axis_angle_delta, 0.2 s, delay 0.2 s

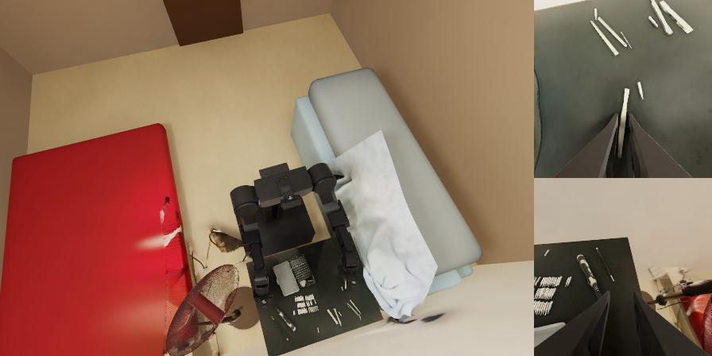R 492 -245 91, 81 -11 -58, -16 -99 -3, 33. L 501 237 21, 56 -13 -82, -27 -96 -3, 15. Camera 384 -202 1591, -37 11 -92, 30 96 0

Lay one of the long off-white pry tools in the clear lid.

right position: 0.0 0.0 0.0
left position: -0.2 -0.1 -0.5; rotation: 0.22 0.97 0.12 0.7; gripper: 0.4
